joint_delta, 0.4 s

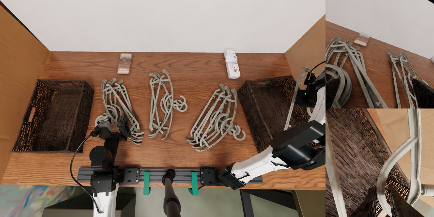R joints -40 115 109 -61 26 -24, 306 -610 198, -3 -56 -83, -37 -76 53, 13. L joints 2 2 1 -8 8 -22, 241 238 171, 99 -7 -14, -1 -93 36, 89. Camera 61 31 791, 36 1 -93, 1 -100 -1

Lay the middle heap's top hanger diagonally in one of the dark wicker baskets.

R502439288649512495487
